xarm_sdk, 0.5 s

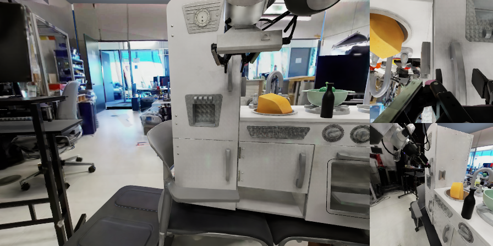R 749 64 163, 68 -33 -65, 43 90 -1, 45. Camera 230 390 130, 93 -29 -23, -30 -95 -4
arm.set_servo_cartesian([748.9, 63.8, 163.3, -179.2, 49.1, 155.4])
arm.set_gripper_position(436)

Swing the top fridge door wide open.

arm.set_servo_cartesian([767.0, 61.5, 155.6, -179.8, 49.9, 155.3])
arm.set_gripper_position(20)
